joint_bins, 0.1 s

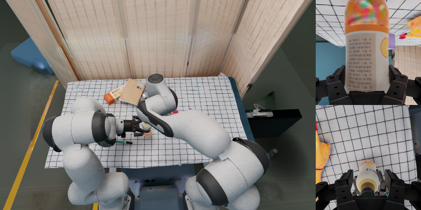R joints 7 -16 24 -136 8 121 83, 384 -1 282, 0 0 -100, -98 19 0, 50. L joints 9 10 -6 -151 -87 109 -64, 399 61 141, 13 -94 -30, 99 13 1, 60. Camera -163 -13 1219, 56 0 -83, -1 -100 -1

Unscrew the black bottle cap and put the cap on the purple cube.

128 132 131 132 127 128 134 150 128 130 128 129 128 130 130 62
